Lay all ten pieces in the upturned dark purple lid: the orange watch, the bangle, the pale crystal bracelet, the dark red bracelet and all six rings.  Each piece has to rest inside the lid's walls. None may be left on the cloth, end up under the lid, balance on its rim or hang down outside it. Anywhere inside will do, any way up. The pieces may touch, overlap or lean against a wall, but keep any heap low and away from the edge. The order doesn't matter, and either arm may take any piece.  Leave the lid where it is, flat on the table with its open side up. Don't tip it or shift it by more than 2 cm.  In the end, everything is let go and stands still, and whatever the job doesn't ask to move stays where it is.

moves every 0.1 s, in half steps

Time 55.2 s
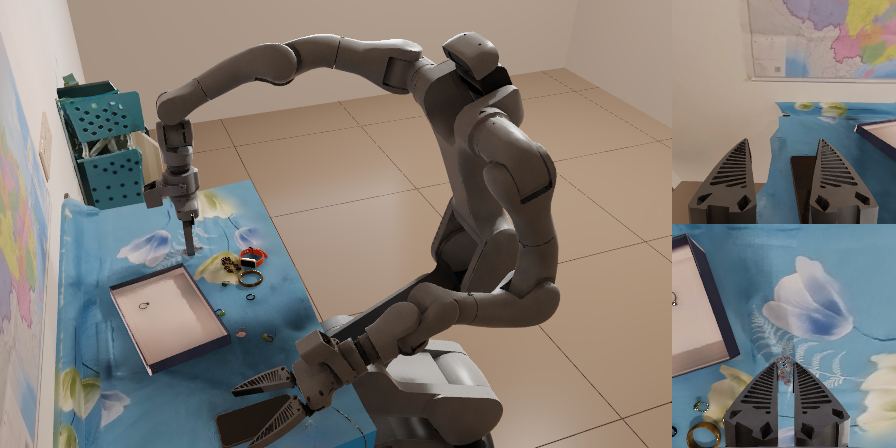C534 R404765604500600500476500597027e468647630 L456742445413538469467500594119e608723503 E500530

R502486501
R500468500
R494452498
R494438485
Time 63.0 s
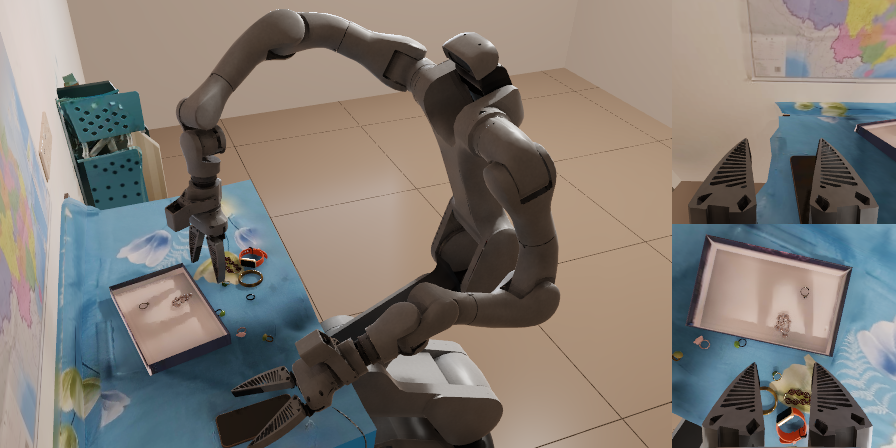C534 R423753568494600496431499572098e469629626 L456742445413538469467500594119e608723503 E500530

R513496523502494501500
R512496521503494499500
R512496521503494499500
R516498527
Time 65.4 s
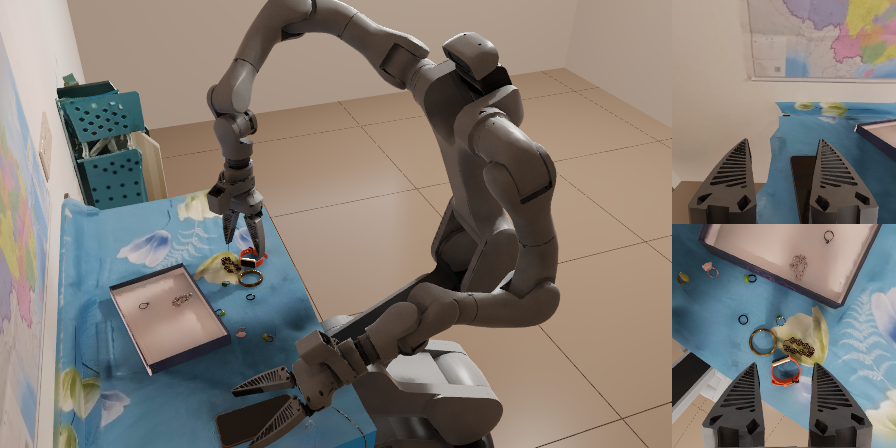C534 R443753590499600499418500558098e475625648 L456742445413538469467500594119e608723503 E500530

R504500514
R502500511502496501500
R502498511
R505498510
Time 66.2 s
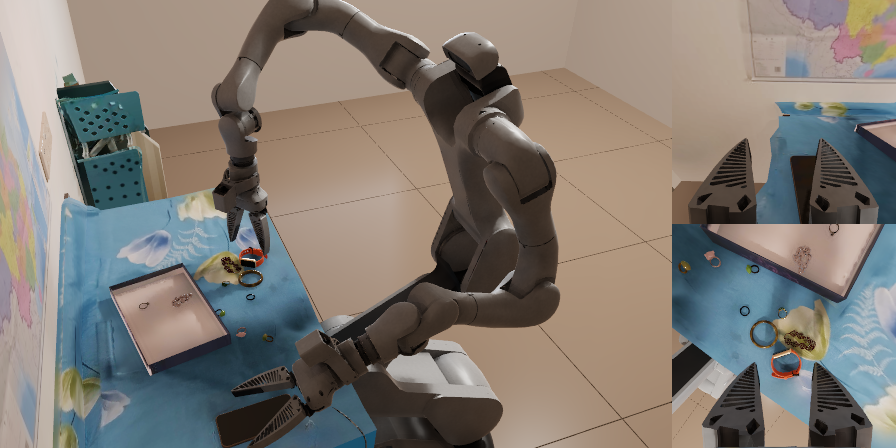C534 R446753593500600499417500555098e476625651 L456742445413538469467500594119e608723503 E500530

R502500511
R504500512
R503498510
R497498508
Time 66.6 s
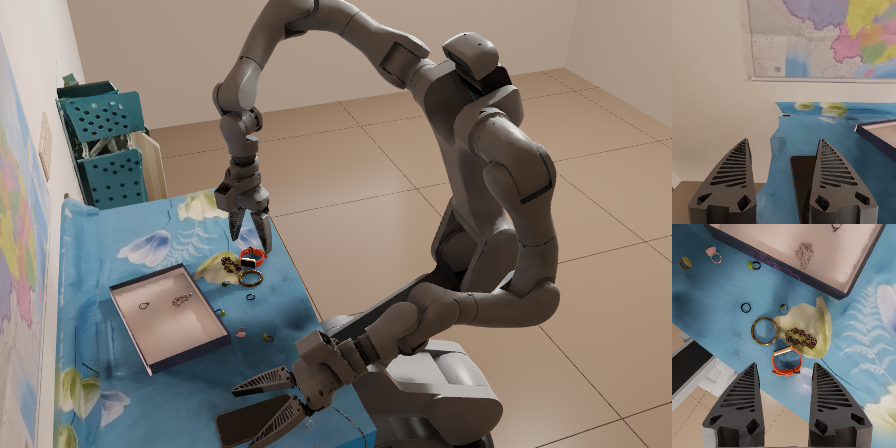C534 R447753594500600499416501555098e476625652 L456742445413538469467500594119e608723503 E500530

R498498506
R498500506
R496500505
R496500505
R496500505
hold
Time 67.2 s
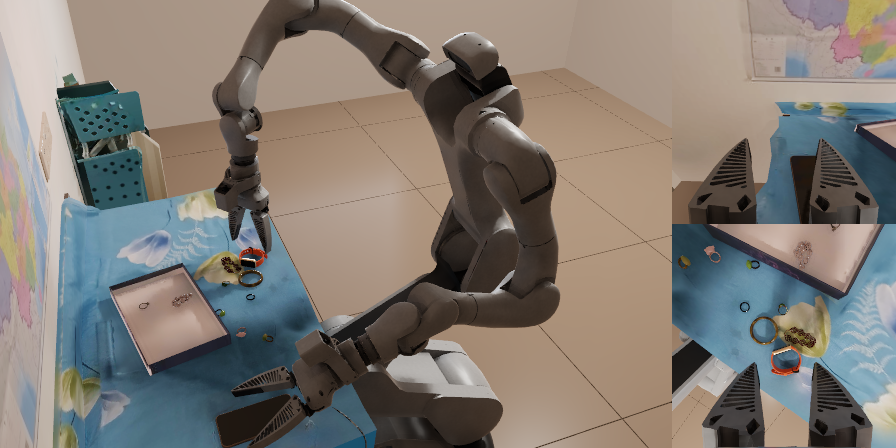C534 R446753595500600500416500555098e477625652 L456742445413538469467500594119e608723503 E500530

hold
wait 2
R500512500502498501500
R500524500
R500532500
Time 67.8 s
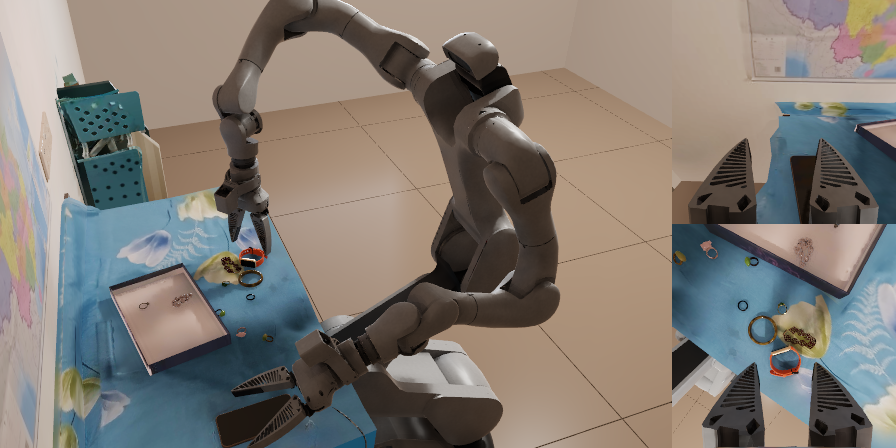C534 R446756595500600501416499554098e476626651 L456742445413538469467500594119e608723503 E500530

R500524500
R503524499
R501528498
R500532500
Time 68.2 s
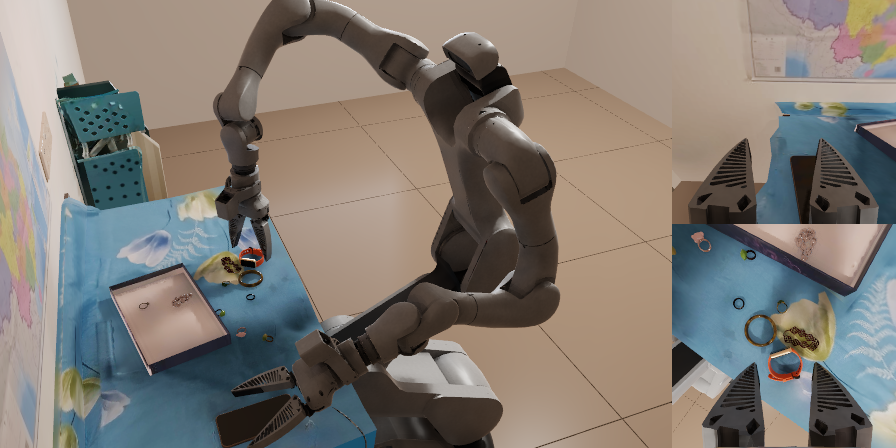C534 R446760595500600501416499554098e475628651 L456742445413538469467500594119e608723503 E500530

R502528501
R503524499
R501518498
R501512498
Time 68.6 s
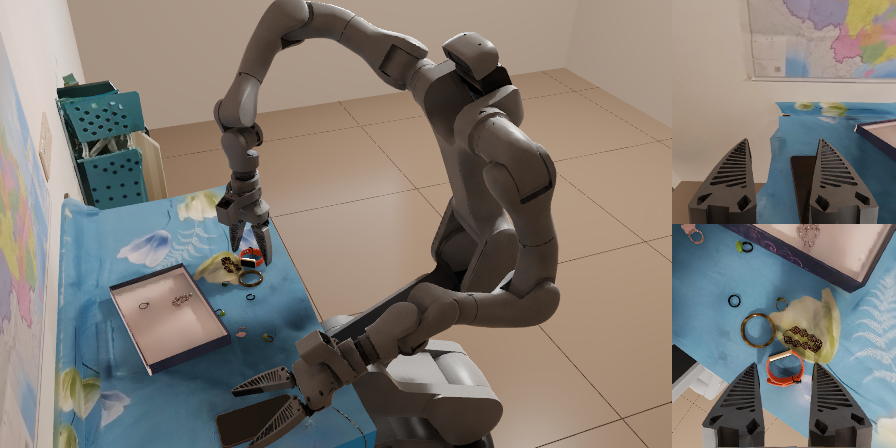C534 R446763595500600501416499554098e474630650 L456742445413538469467500594119e608723503 E500530

R501508498500500500495
R500506500500500500495
R500504500500500500490
R501504498498500499490
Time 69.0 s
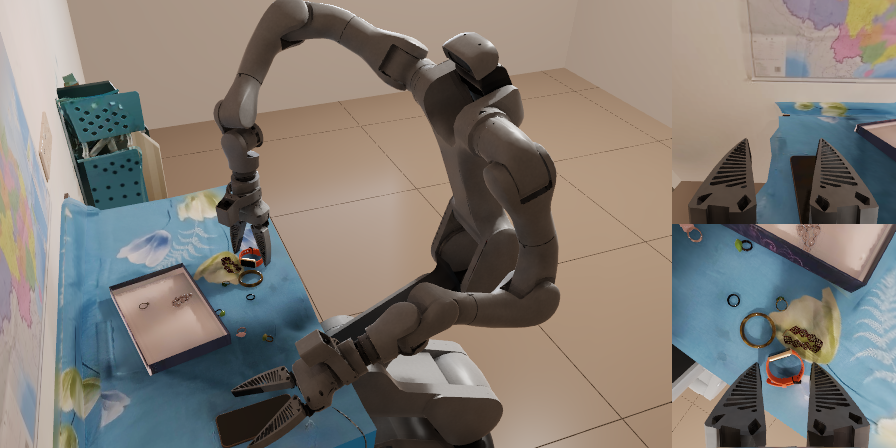C534 R446764595500600501416499554088e474631650 L456742445413538469467500594119e608723503 E500530

R501504498498500499490
R503502499500500500490
R503502499500500500490
R503502497500500500490
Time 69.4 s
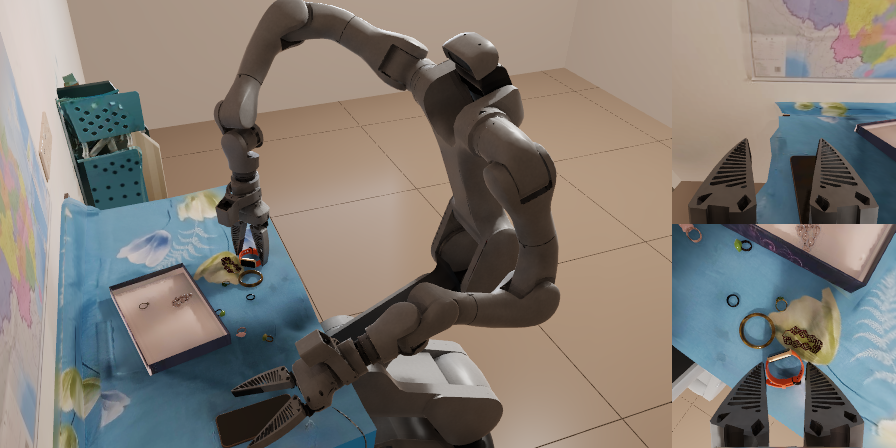C534 R446764595500600501416499554073e474631650 L456742445413538469467500594119e608723503 E500530

R503500499500500500490
R502500501500500500490
R502500501500500500490
R500500500500500500490
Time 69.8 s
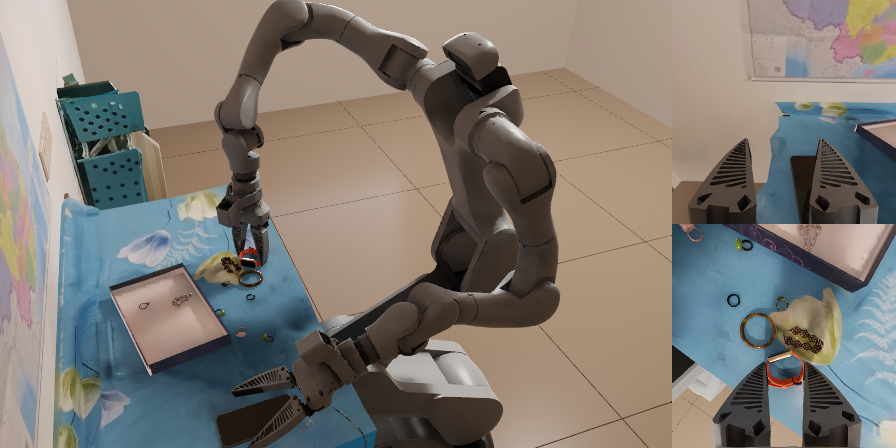C534 R446764595500600501416499554066e474631650 L456742445413538469467500594119e608723503 E500530

R500500500500500500490
R500500500500500500495
R500500500500500500495
R500480500500500500495
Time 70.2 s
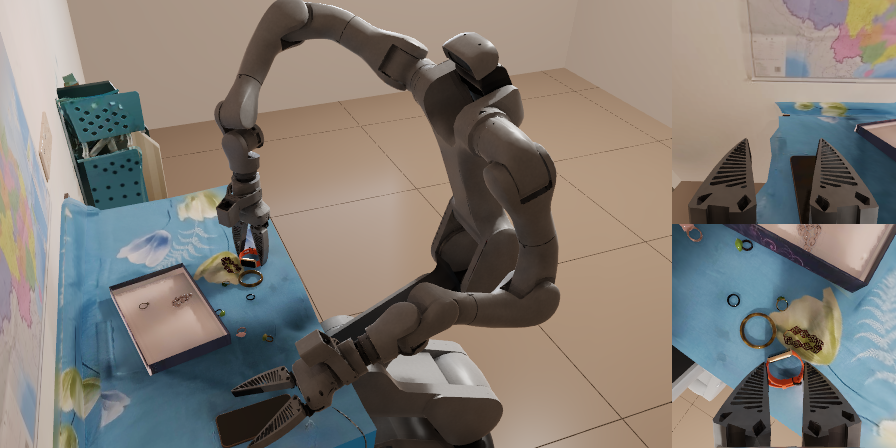C534 R446764595500600501416499554065e474630650 L456742445413538469467500594119e608723503 E500530

R500460500500500500505
R484440492
R472432482e501480492
R474454485e498490493
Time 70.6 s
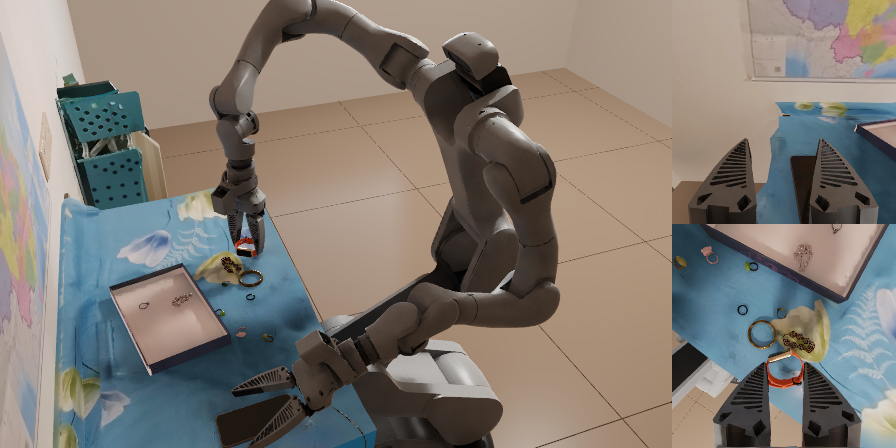C534 R444755593500600501416500554065e475627650 L456742445413538469467500594119e608723503 E500530

R490486499
R497496501
R496496501
R496498501
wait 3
R487498494500494500500
R477498486499488502500
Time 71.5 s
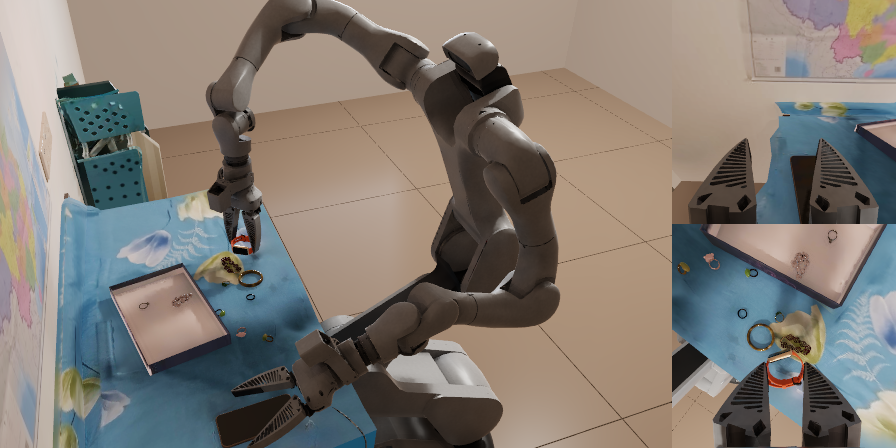C534 R441752592499600500414499551065e475626649 L456742445413538469467500594119e608723503 E500530

R478502484501486503500
R482504485501488503500
R480504485501486503500
R480504485501486503500
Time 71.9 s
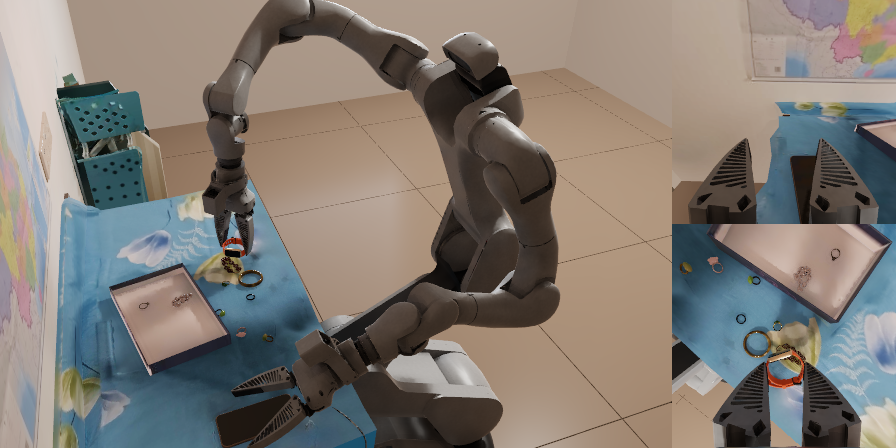C534 R436752589497600501410497543065e473627645 L456742445413538469467500594119e608723503 E500530

R480504485499486502500
R478504484499486502500
R477504480499486502500e493496477
R477504480501486503500
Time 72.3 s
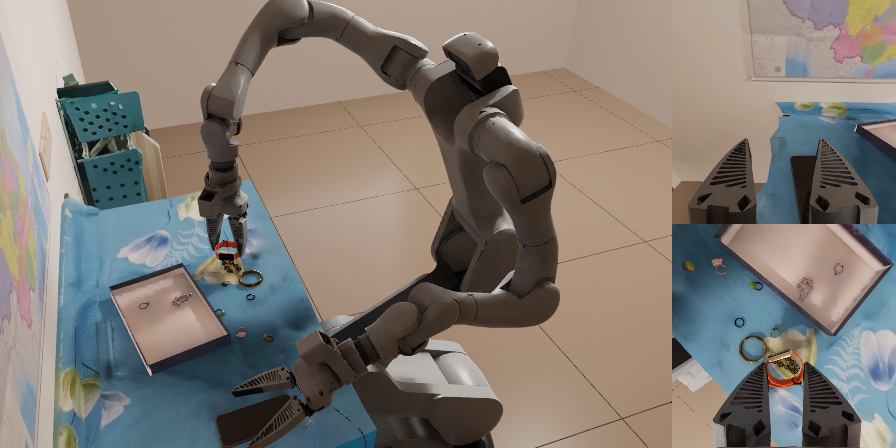C534 R432752586495600500406495534065e472627642 L456742445413538469467500594119e608723503 E500530

R475502481501486503500
R475500481499486502500
R477504482499484502500
R477504482499486504500
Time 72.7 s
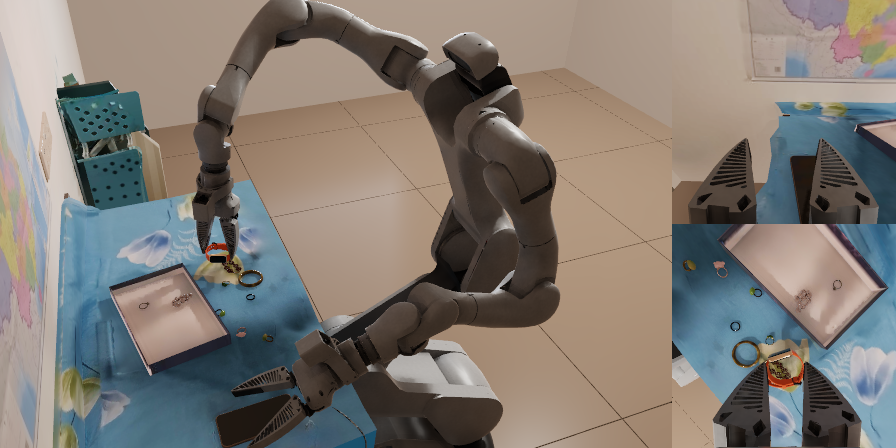C534 R426751583493600500403493524065e471626638 L456742445413538469467500594119e608723503 E500530

R479506482501486503500
R479506482501486503500
R479506482499486502500
R478504484499486502500
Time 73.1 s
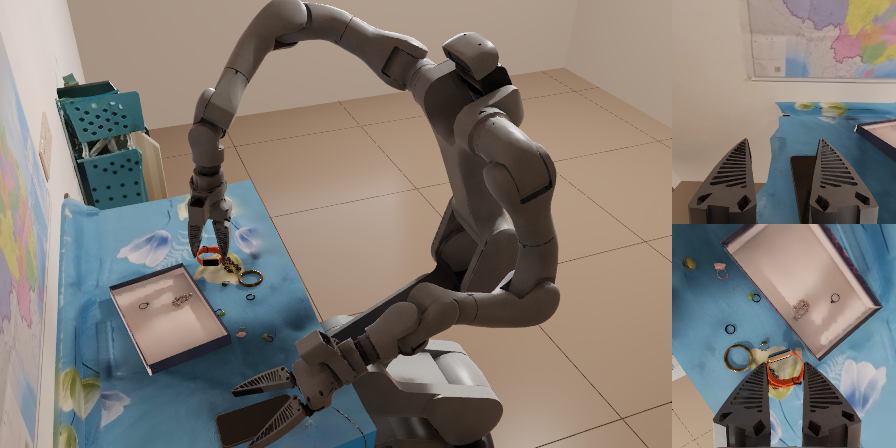C534 R421751579491600499401491515065e471627635 L456742445413538469467500594119e608723503 E500530

R478504484501486503500
R479506482501484503500
R479506482499484502500e495514490
R477504482499486502500e496514492
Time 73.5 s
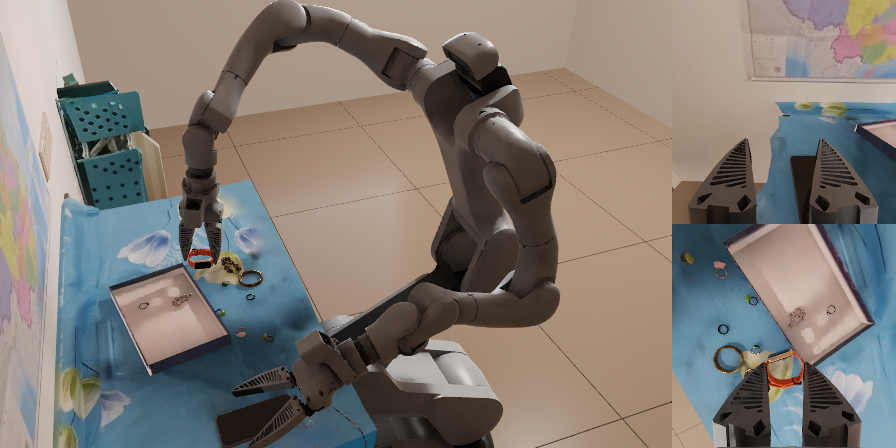C534 R416751577489599499401489504065e470627632 L456742445413538469467500594119e608723503 E500530

R479506480499486502500
R479506480499486502500
R479506482499484502500
R478506484501484503500
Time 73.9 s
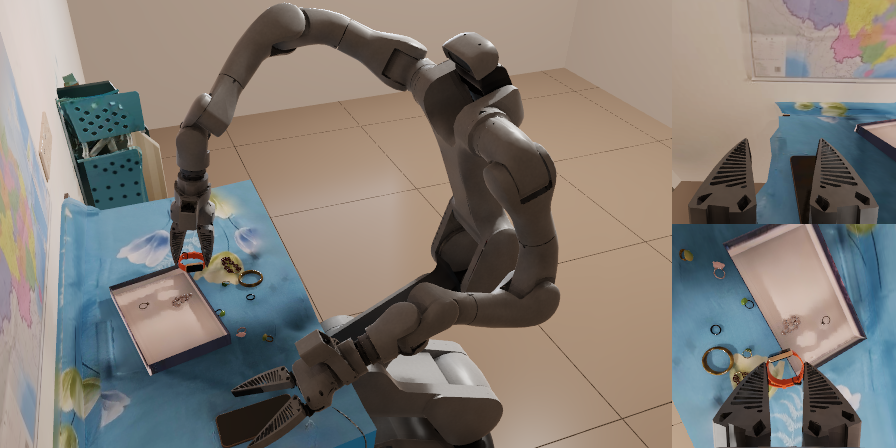C534 R411751573487599497401487494065e469629630 L456742445413538469467500594119e608723503 E500530

R479506482501484503500
R479506482499484502500
R482508485499486502500
R482508485499486502500
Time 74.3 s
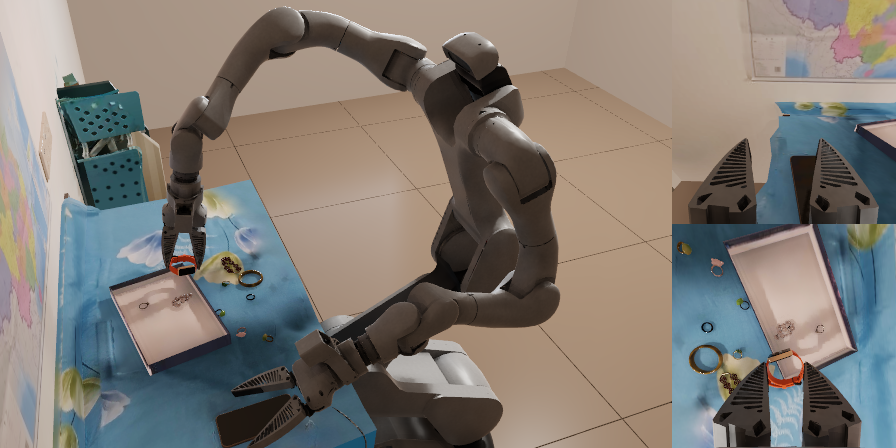C534 R406751570485599496402485484065e469630628 L456742445413538469467500594119e608723503 E500530

R482510483501482503500
R480510483501480503500
R482510483499482502500
R482512485499484502500
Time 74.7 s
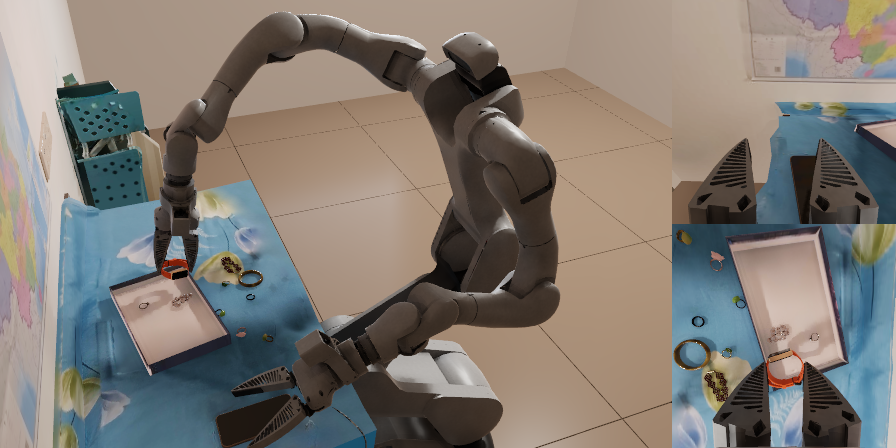C534 R401752567483598494406482472065e469631626 L456742445413538469467500594119e608723503 E500530

R482516485501482503500
R482518483501480503500
R487516487499486502500
R492522491500494500500
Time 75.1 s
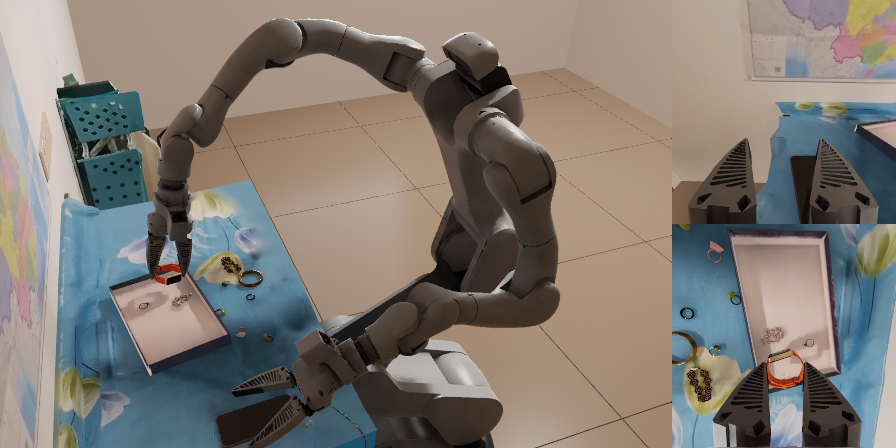C534 R397754564482598493409480463065e468635624 L456742445413538469467500594119e608723503 E500530

R492528493
R491532490e496540488
R491534489e496542488
R493536496
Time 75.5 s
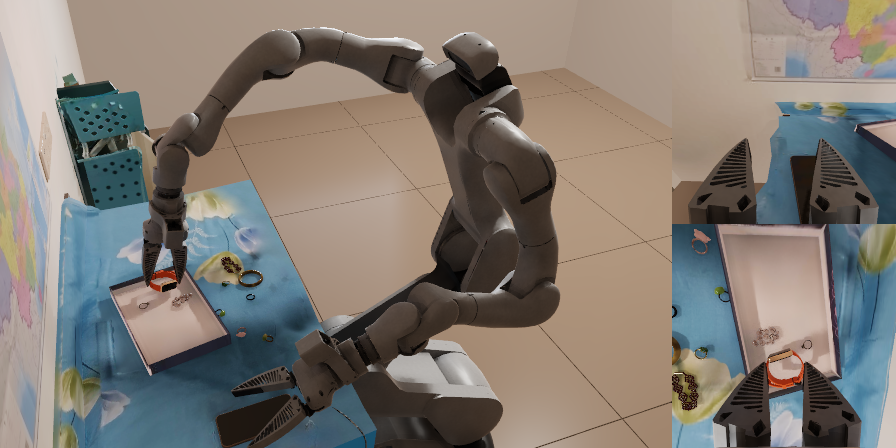C534 R394758563482598493409480463065e467640622 L456742445413538469467500594119e608723503 E500530

R499528496
R504518493
R506510496500498500514
R504506495500498500513
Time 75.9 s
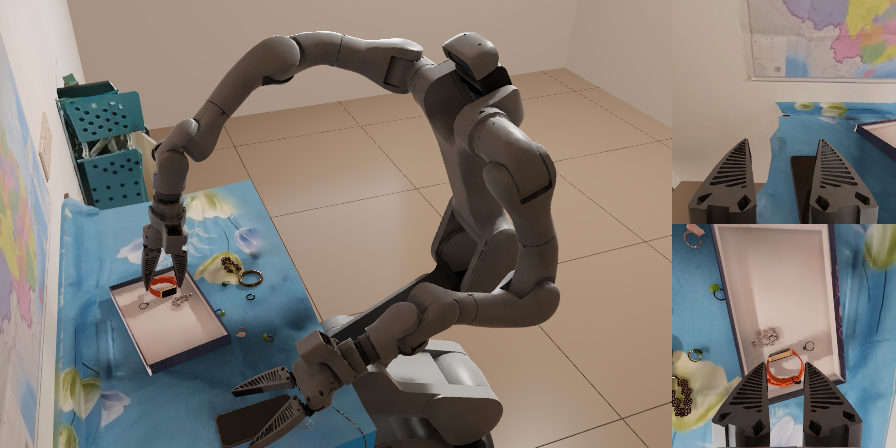C534 R394761562482598493409481462071e467643621 L456742445413538469467500594119e608723503 E500530

R503504497500498500509
R501504498
R503504499
R503504499
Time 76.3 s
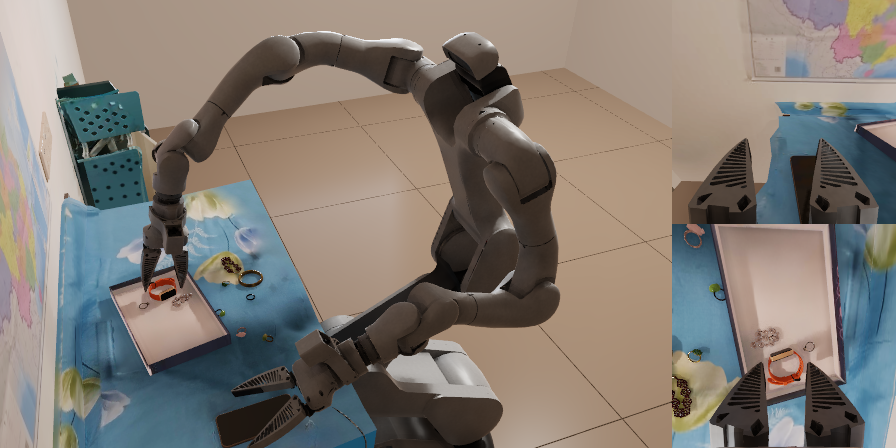C534 R394761562482598493410480462075e467643621 L456742445413538469467500594119e608723503 E500530

R509472503500500500495
R514438509500500500495
R513444517501502498490
R516470520501500496490
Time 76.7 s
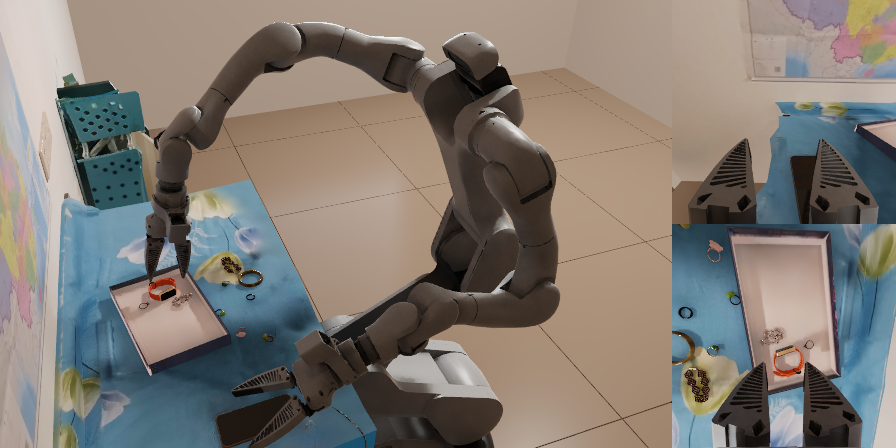C534 R398754564483598493410482461065e468636624 L456742445413538469467500594119e608723503 E500530

R522490522501500496490
R523490518501500496490
R521490520501500496492
R521490520
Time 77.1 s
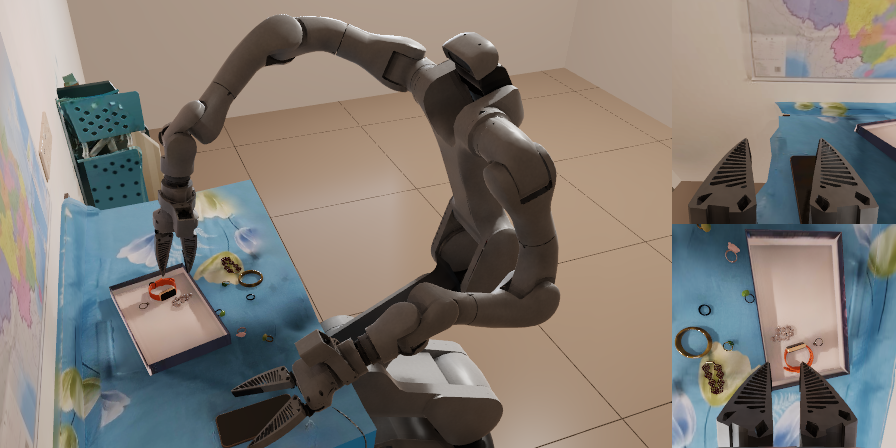C534 R403753567486599494410485460052e468633628 L456742445413538469467500594119e608723503 E500530

R523490520501498496500
R516490516e502496520
R516494514e502498520
R521500518501500496500
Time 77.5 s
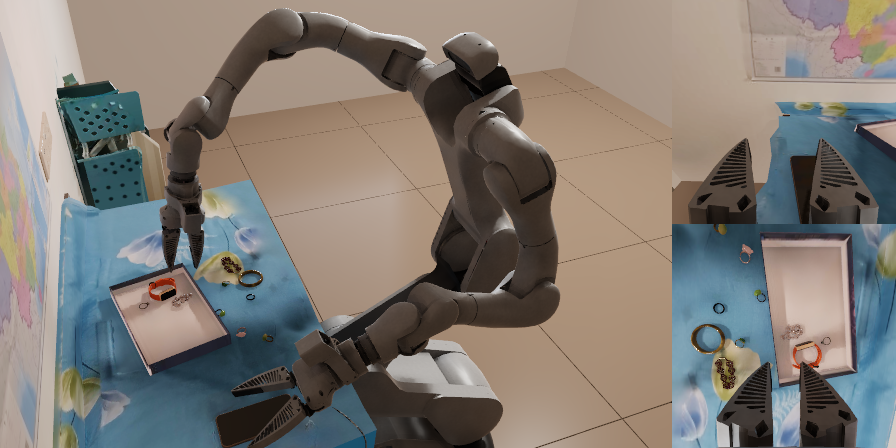C534 R406752570488599494410486459052e469631631 L456742445413538469467500594119e608723503 E500530

R520498522
R520498522503498497500
R521496520
R521496520503500497500
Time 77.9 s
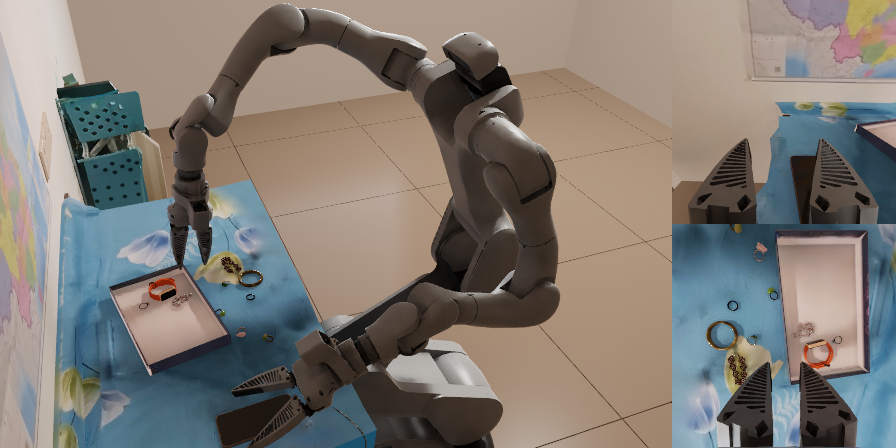C534 R411752573490599496410489457052e470629634 L456742445413538469467500594119e608723503 E500530

R520496522
R522498522501500498500
R521498520501498496500
R521498520
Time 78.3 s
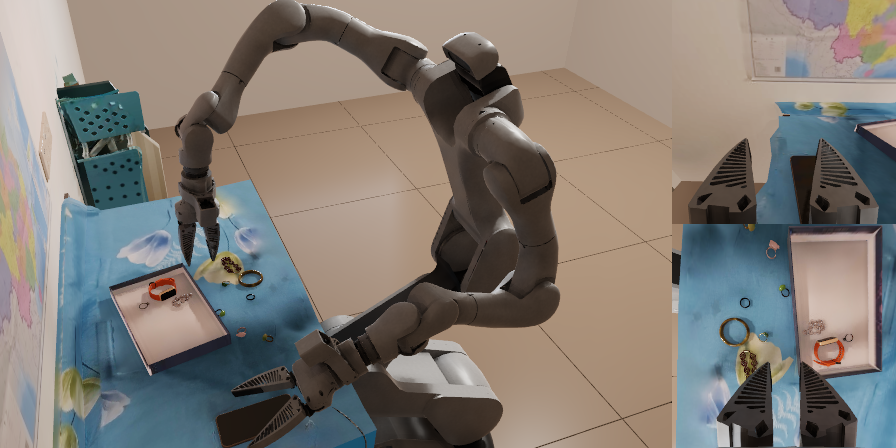C534 R417752577493600497410492456052e471627637 L456742445413538469467500594119e608723503 E500530

R521498518501498498500
R521498520501500498500
R518496521503500497500
R518496521
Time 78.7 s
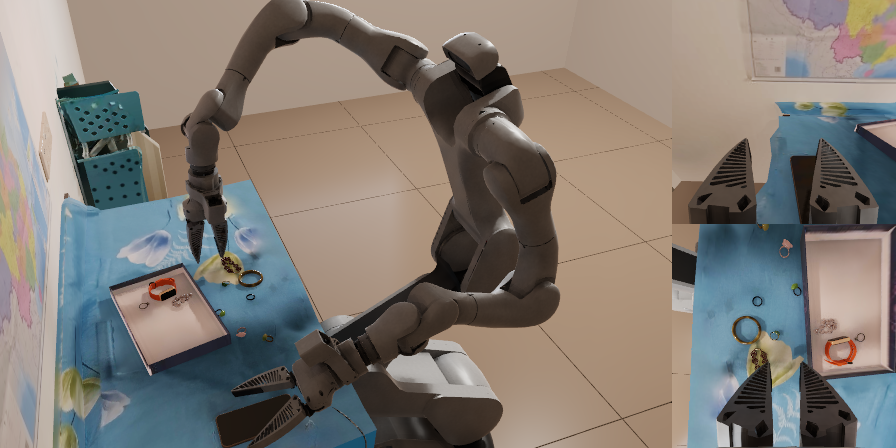C534 R421753580495600498411494456052e472626640 L456742445413538469467500594119e608723503 E500530

R519498519503498499500e506500521
R516498516e506504521
R516500514501500498500
R514500513
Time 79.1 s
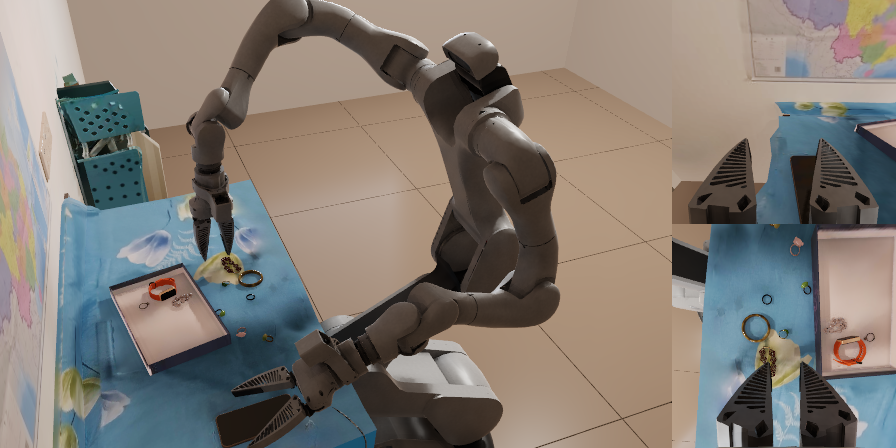C534 R425753583496600499411496454052e473626643 L456742445413538469467500594119e608723503 E500530

R510498514501500498500
R509496511
R509498510501500498500
R509498510
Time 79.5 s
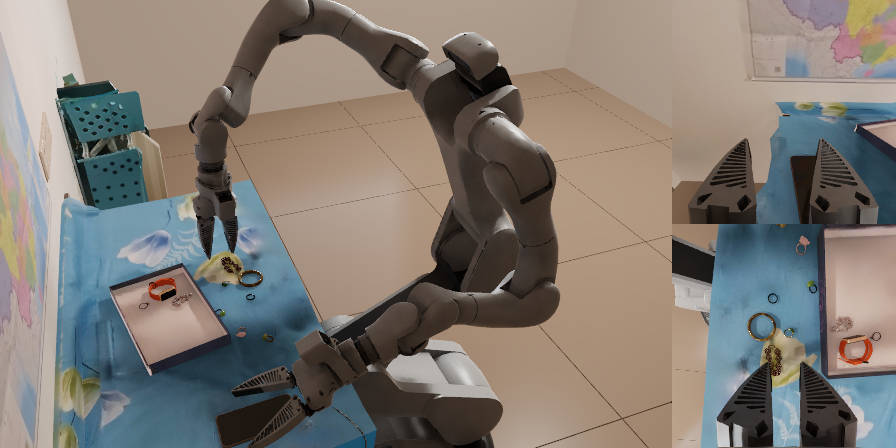C534 R427753585497600499411497454052e474625645 L456742445413538469467500594119e608723503 E500530

R509498511
R506498508501500498500
R504498508
R506498508
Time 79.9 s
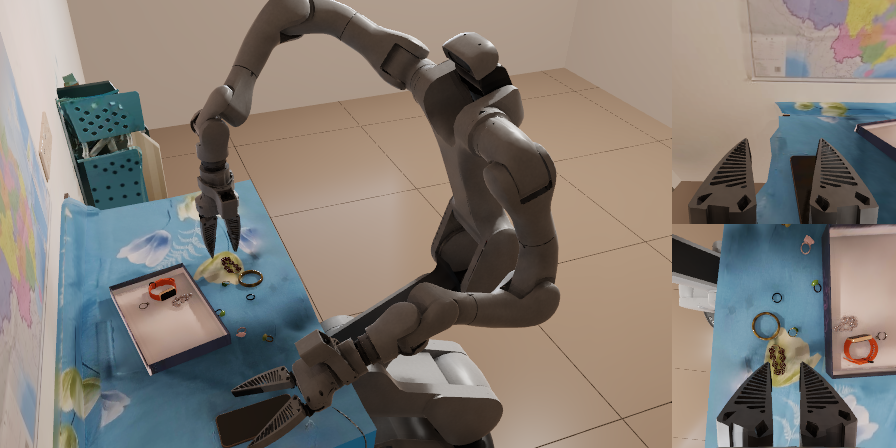C534 R429753587499600499411499454052e474625646 L456742445413538469467500594119e608723503 E500530

R508498509503498499500
R504498508
R506498508
R506498508
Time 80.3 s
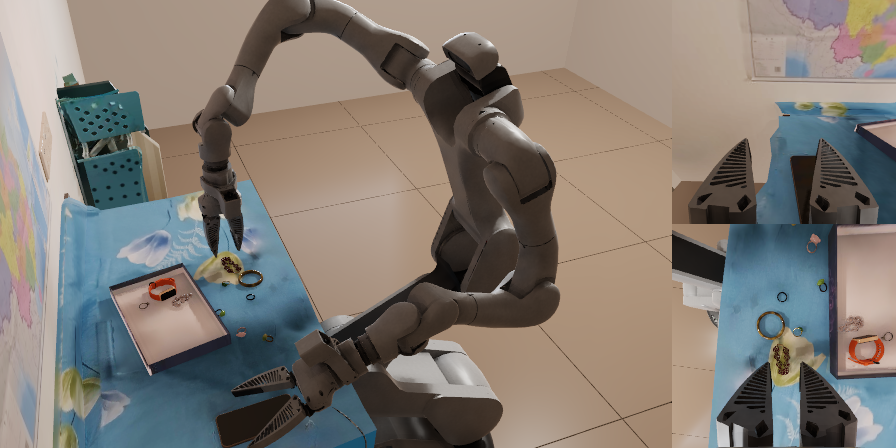C534 R431753588500600500412500453052e474625647 L456742445413538469467500594119e608723503 E500530

R504498508
R504498508
R504498508
R500498506
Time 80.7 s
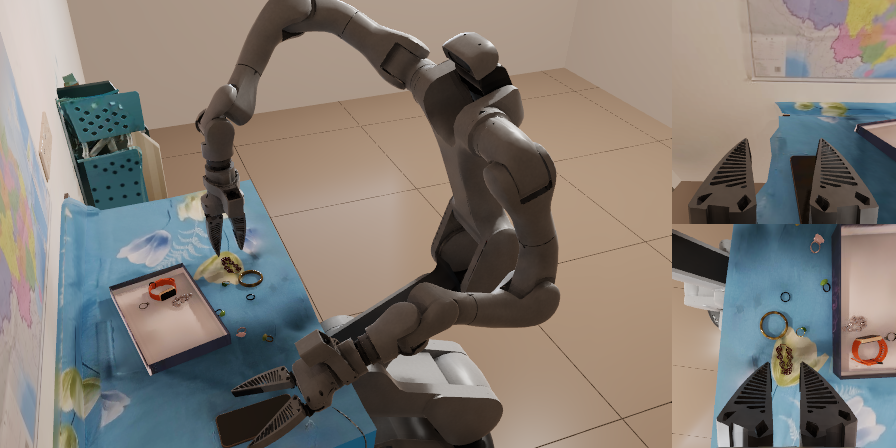C534 R432753589500600500412500453052e475624648 L456742445413538469467500594119e608723503 E500530

R498498506
R497498503
R497498503
R497498503
R497498503
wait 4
R497512501501500498500
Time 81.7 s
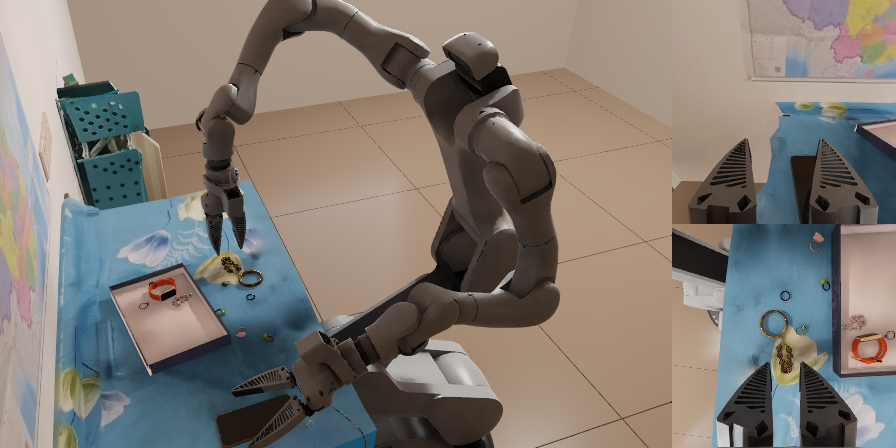C534 R432753589499600500412499453052e475624648 L456742445413538469467500594119e608723503 E500530

R497524501
R503534499
R503532497
R503532497
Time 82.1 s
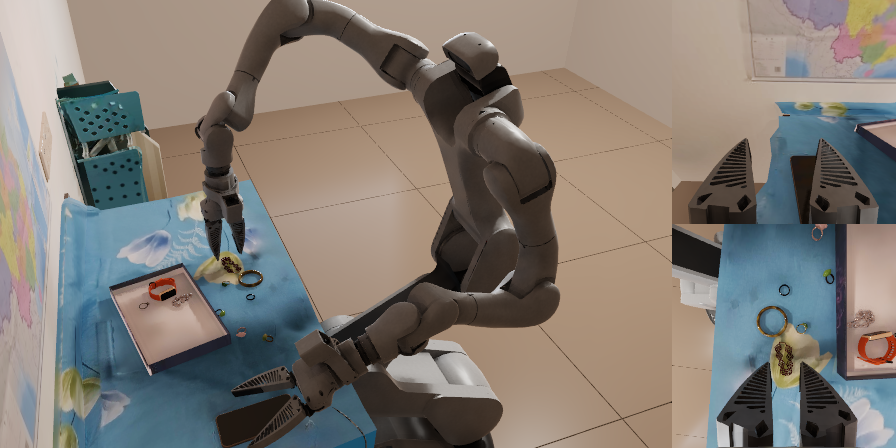C534 R431758590499600501411500454052e474627647 L456742445413538469467500594119e608723503 E500530

R504532495
R504530495
R504526495
R504522495
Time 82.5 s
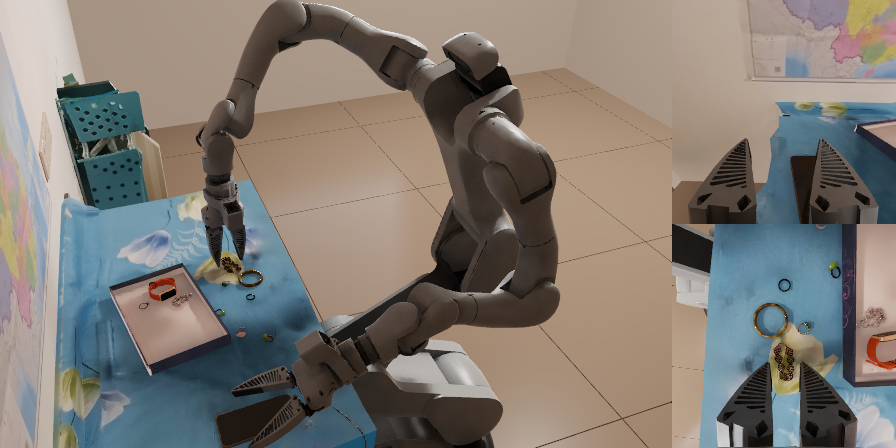C534 R431763590500600501411500454052e473630646 L456742445413538469467500594119e608723503 E500530

R504516495
R502510494
R502506494498498499495
R502504494498498499495
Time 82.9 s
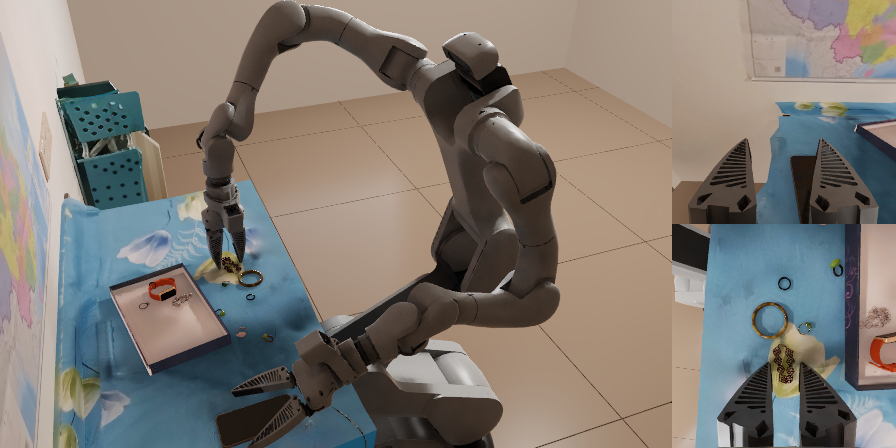C534 R431764590499600501412500453049e473631646 L456742445413538469467500594119e608723503 E500530

R504502495499500497493
R503502497501500498493
R506504496501500498493
R505502497500500500493
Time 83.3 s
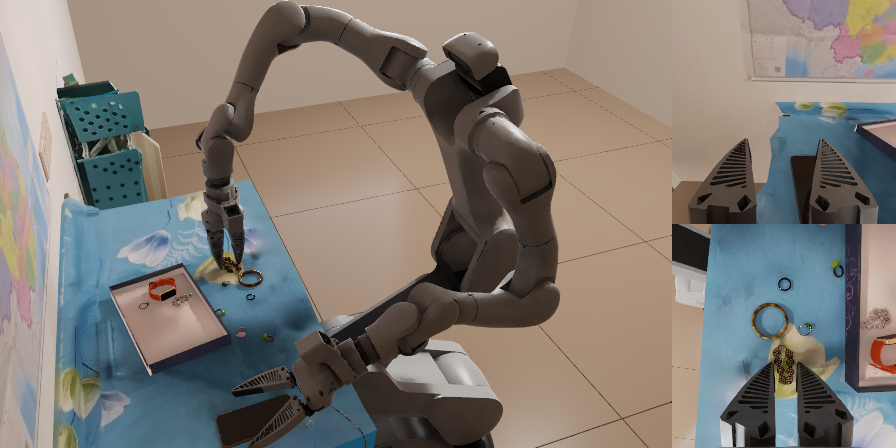C534 R431765590500600501412500453038e472631645 L456742445413538469467500594119e608723503 E500530

R503502499500500500493
R500500500500500500493
R498500499500500500493
R500500500500500500493
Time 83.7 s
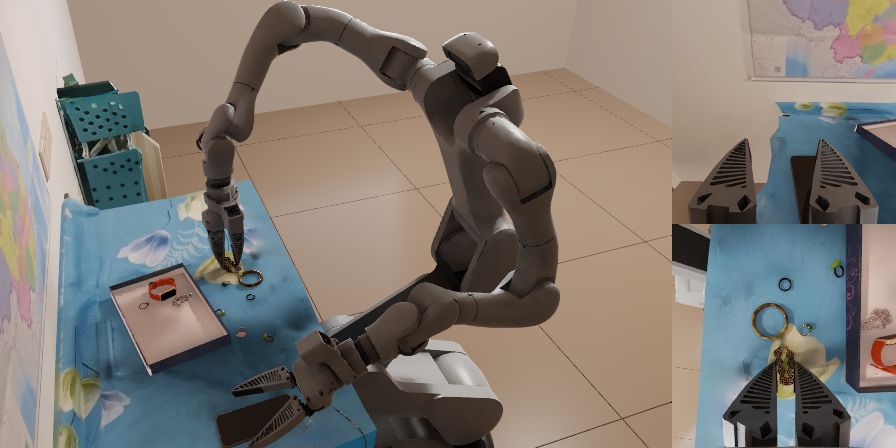C534 R431765590500600501412500453031e472631645 L456742445413538469467500594119e608723503 E500530

R501500498500500500493
R501500498500500500495
R500500500500500500495
R500480500500500500506
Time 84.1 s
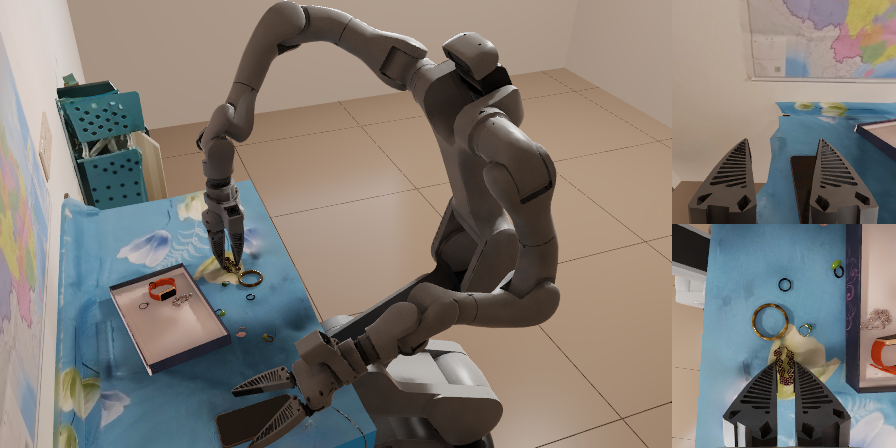C534 R432764589500600501412500453030e473631645 L456742445413538469467500594119e608723503 E500530

R500460500
R489438490
R477428480e504478499
R479450482e503490499
